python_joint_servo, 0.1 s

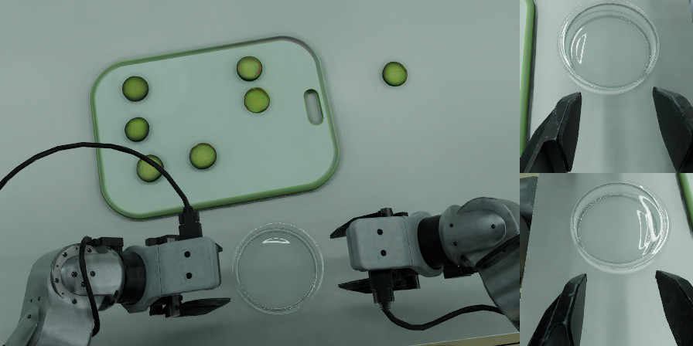R joints 0 -43 13 -35 0 29 72, 160 -80 56, -1 71 -70, 100 -1 -1, 49. L joints -5 49 -16 -42 -2 41 -70, 159 60 56, -1 -71 -70, -100 -1 2, 49. Camera 106 19 711, 24 -3 -97, -11 -99 0
right.servo_j([0.005, -0.753, 0.229, -0.611, -0.006, 0.499, 1.252])
right.gripper.move(0.049)
left.servo_j([-0.082, 0.861, -0.279, -0.739, -0.032, 0.710, -1.217])
left.gripper.move(0.049)

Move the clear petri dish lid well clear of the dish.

right.servo_j([-0.007, -0.752, 0.239, -0.615, -0.012, 0.511, 1.252])
right.gripper.move(0.048)
left.servo_j([-0.082, 0.860, -0.282, -0.731, -0.028, 0.688, -1.214])
left.gripper.move(0.048)
